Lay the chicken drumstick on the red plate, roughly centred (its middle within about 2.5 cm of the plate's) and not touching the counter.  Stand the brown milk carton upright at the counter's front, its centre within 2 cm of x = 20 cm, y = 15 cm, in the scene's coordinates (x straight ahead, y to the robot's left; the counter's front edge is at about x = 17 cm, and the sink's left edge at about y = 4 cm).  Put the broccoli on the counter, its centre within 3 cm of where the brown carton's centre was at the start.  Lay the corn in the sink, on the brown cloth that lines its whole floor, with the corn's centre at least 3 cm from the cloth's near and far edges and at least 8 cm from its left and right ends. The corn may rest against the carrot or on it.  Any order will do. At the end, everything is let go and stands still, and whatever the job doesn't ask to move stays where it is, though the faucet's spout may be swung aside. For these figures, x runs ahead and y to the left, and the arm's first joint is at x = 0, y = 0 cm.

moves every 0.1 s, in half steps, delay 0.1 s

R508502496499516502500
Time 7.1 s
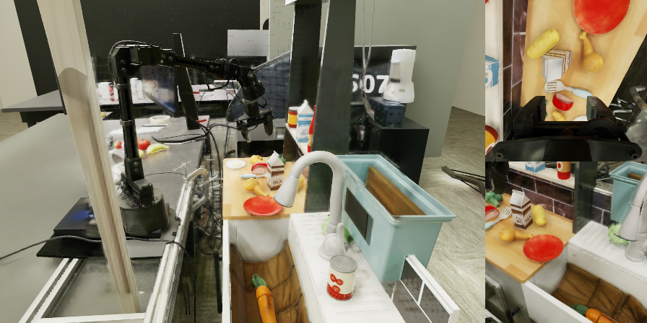C522 R509567454518597517406522472050

R518498496499530502500
R518500496499534502500
R515500497496534502500
R512498497498534503500
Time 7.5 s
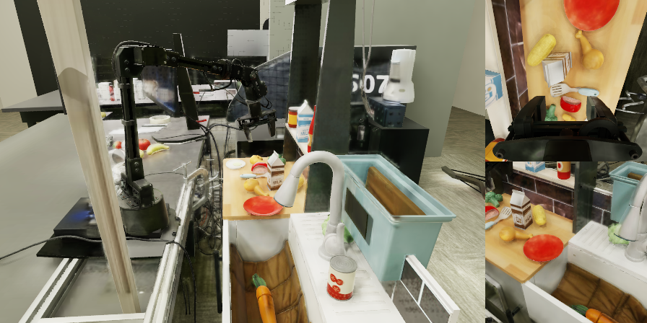C522 R511567454518597515402520493050

R512498497499534502500
R512500497498534503500
R512498497498534503500
R512498497500534503500
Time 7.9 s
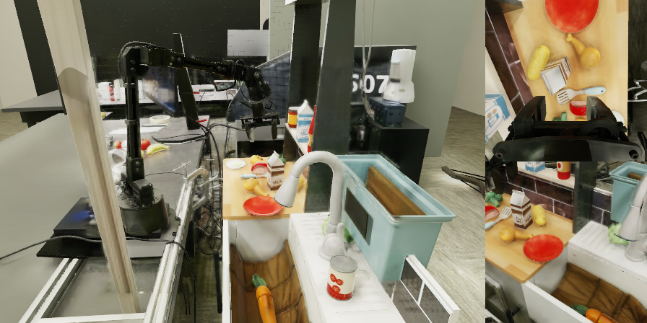C522 R513568453517598509403515519050

R514500496500534503500
R515500494499534504500
R514500496499534504500
R512500497499536504500
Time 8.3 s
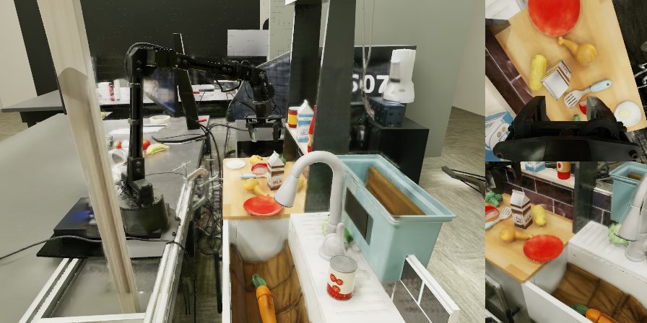C522 R515569453513599506410510543050

R515500497499536504500
R515500497499534504500
R512500497501534506500
R512500497501536506500
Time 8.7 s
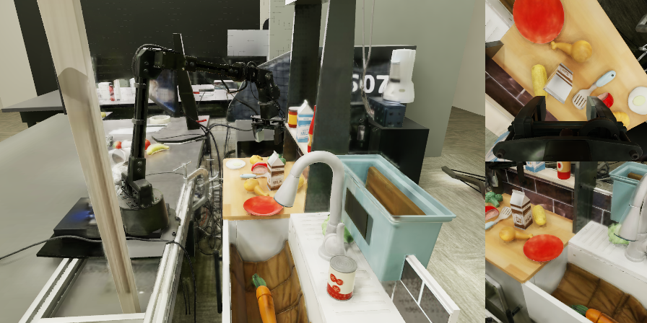C522 R517570452509600503424505565050

R512500497499536504500
R512500497499534504500
R512500497500534503500
R514498498502536504500
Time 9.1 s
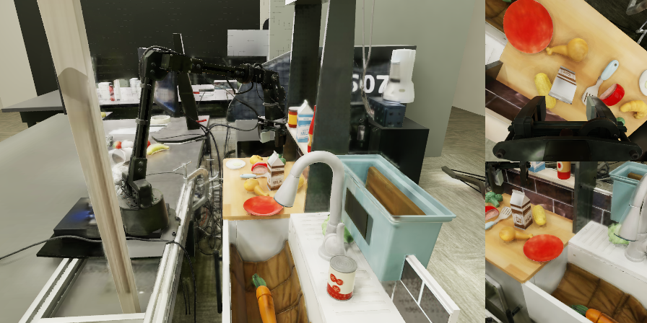C522 R519571451505600500443503582050

R511498499502536504500
R510500500502536504500
R510500500502536504500
R508504499502524501500
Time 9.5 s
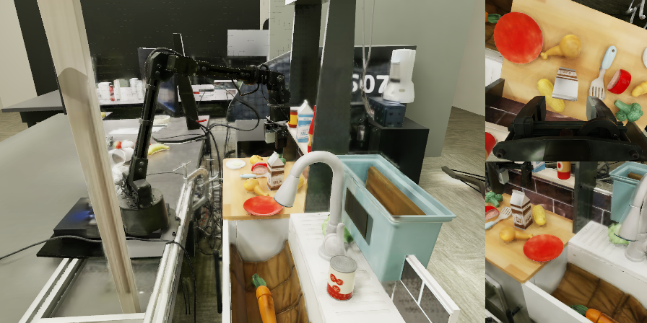C522 R521572451502600500467501595050

R506508499502512501500
R502510501502508501500
R503512500501508498500
R503510500501508498500
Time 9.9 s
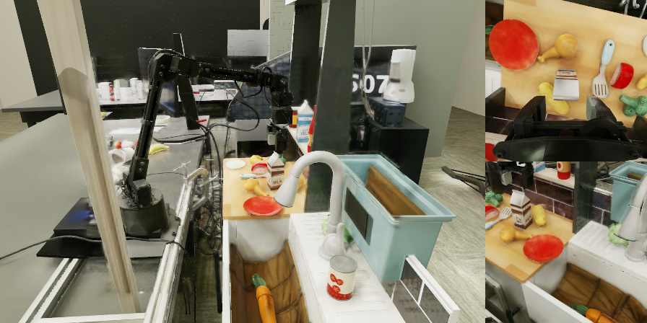C522 R521573451499600499477500597050

R504506501501506498500
R504504501
hold
R503498502
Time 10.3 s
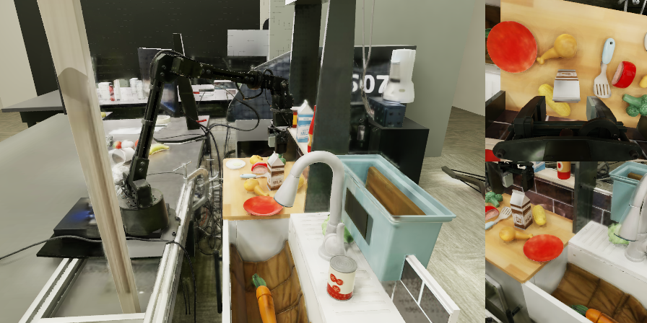C522 R522575450499600499480501598050

hold
hold
hold
hold
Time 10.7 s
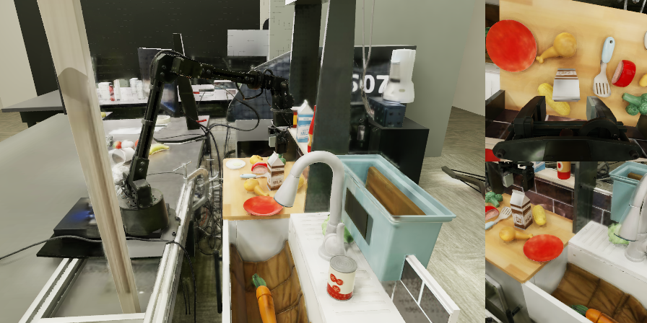C522 R522575451499600500480500598050

hold
R498510503
R496520505
R495526503
R495526503
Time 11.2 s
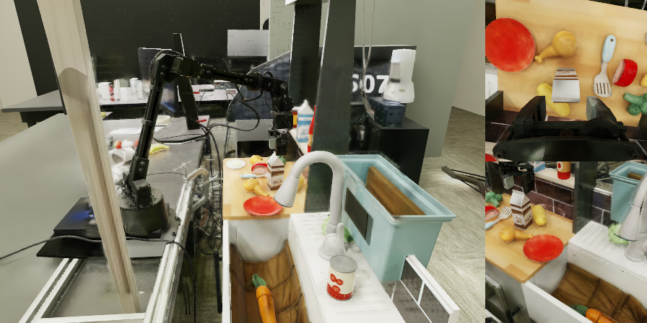C522 R522577451500600500481500598050

R495526503
R493524505
R495516503
R496514505
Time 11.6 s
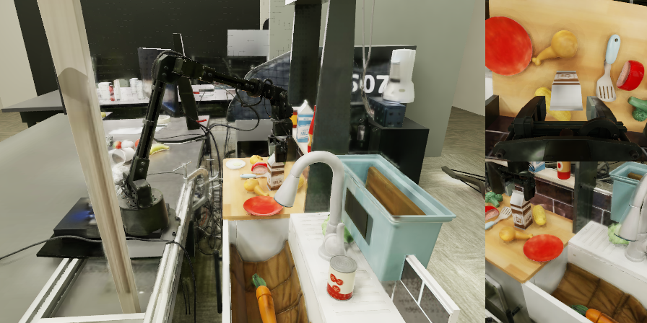C522 R522581451500600500481500598050

R498514503
R498514503
R498514503
R496516505
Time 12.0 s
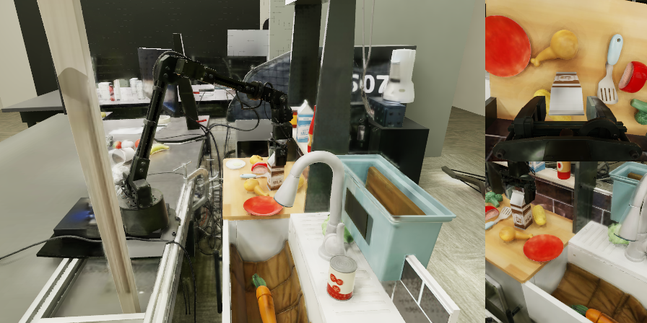C522 R522584451500600500481500598050

R495514503
R496508502499496502494
R498504503500496500494
R498502503500498500488
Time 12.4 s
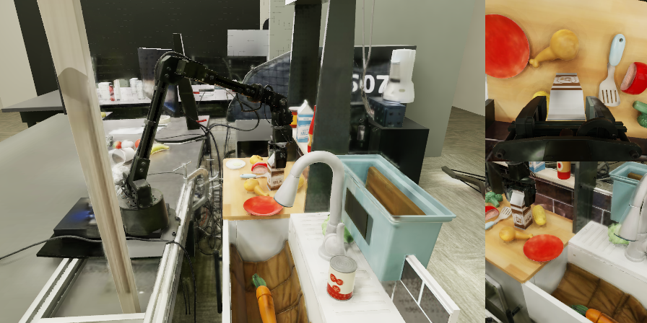C522 R522585451500600500481500598046

R496502505500498500488
R498500503500498500488
R498500503500498500488
R498502503499498502494
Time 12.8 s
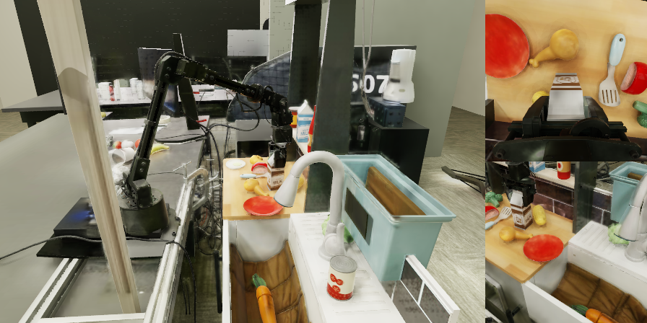C522 R522585451500600500481500598036

R499500502500500500494
R499500502500500500494
R499502502499500502504
hold
R503474500501500498500
R506446499
R498440499501498498500
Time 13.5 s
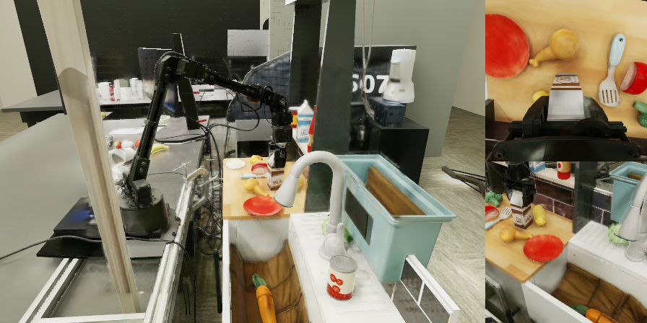C522 R521585450499600499481500598036

R496442499502496494500
R476452491501492498500
R464456484500490500500
R451462482501488498500
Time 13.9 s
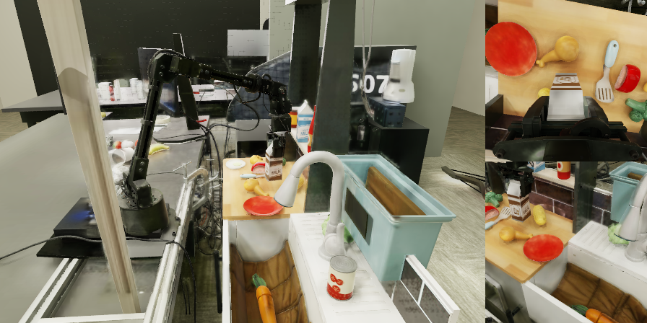C522 R520577449499600500479500598036

R438468482502484497500
R432474482504484495500
R426482480504484495500
R450488489504488495500
